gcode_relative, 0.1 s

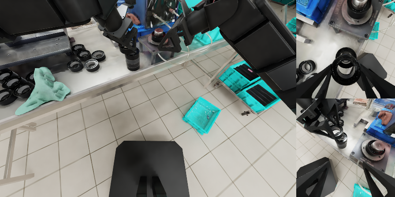R 567 -37 151, 32 67 -67, 91 -42 0, 85. L 585 108 125, 34 -24 -91, -59 -81 0, 66. Base. Camera 219 27 343, 49 -1 -87, 1 -100 2

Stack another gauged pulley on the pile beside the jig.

T1 G91 G1 X0.0 Y0.0 Z0.0 A0.0 B0.0 C0.0 S85.6
T2 G91 G1 X1.9 Y0.9 Z-0.3 A0.0 B-0.1 C0.2 S54.7
